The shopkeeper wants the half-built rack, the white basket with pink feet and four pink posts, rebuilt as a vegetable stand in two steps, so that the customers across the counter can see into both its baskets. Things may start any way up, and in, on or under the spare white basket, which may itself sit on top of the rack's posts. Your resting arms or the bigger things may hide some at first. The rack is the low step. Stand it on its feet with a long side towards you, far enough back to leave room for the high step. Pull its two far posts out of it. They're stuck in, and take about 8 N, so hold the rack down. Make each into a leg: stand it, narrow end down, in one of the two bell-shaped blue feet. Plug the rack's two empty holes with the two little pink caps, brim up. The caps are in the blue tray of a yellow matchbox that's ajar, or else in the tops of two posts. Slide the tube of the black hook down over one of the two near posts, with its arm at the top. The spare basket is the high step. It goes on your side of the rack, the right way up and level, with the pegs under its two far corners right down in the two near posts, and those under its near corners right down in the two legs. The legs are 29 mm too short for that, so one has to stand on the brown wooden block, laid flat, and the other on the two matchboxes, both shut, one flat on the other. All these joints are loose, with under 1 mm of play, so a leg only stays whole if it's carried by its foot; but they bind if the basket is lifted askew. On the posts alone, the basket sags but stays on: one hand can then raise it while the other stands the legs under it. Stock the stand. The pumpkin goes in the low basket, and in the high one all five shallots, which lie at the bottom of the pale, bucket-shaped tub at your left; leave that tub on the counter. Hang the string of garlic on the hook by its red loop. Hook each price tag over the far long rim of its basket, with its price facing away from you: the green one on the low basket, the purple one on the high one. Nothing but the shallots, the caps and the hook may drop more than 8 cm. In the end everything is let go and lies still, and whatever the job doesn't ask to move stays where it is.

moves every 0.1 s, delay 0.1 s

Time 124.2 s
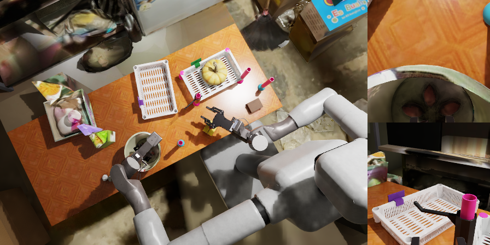C584 R525775290413508549549500587041e648751297 L458800248518595526573505432030e485704166

R563488525499493497500 L506533509
R564488526499493497500 L503524505
R564488527500494496500 L502515503
R564488528500494496500 L499506501500500500470
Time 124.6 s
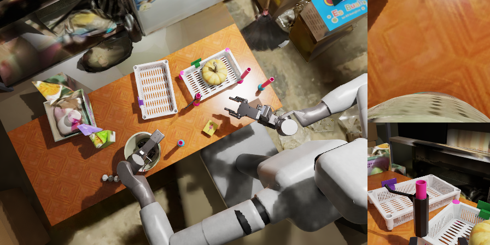C584 R550771299409513539539499592043e677735306 L460812251518594527574505433030e487717168

R564488528499494497500 L500503500500500500470
R565490529499494496500 L499501499500500500483
R565493529500494496500 L500501499500500500483
R566498531500495496500 L499501499500499500483
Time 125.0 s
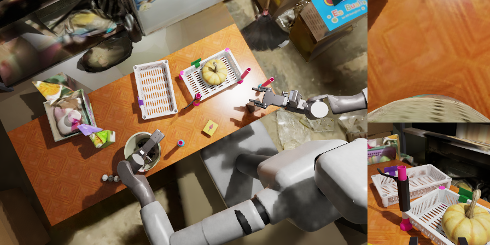C584 R575767308405518527527500596043e703713300 L460813252518594528574505433018e487718168

R566504531500495496500
R565511531500495496500
R563517531501495496500
R550517525501496497500
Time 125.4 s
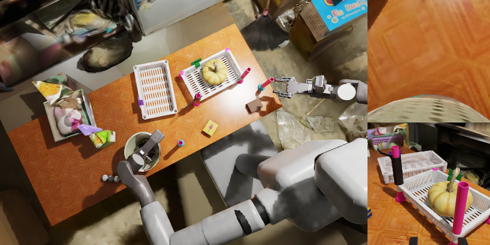C584 R601770318404523516517501599043e716699286 L460813252518594528574505433018e488718168

R537514519500497497500
R518507509
R506502505
hold
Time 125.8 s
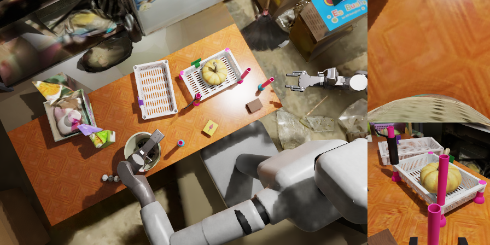C584 R613775324404526512513500599043e718697284 L459813251518594528574505433018e487718168

hold
L498481497
L495462494
L493444493
L494439491
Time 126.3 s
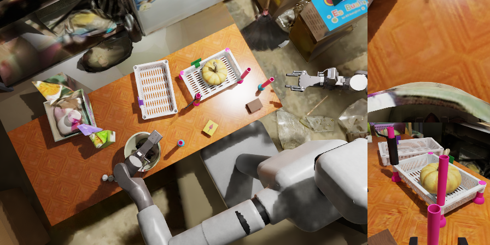C584 R613775324404526512513500599043e718697284 L458803250519594529575505435018e486707167

L494436490498502501490e498403517
L495439487496502501490
L513449493502489501490
L531457499507475501490
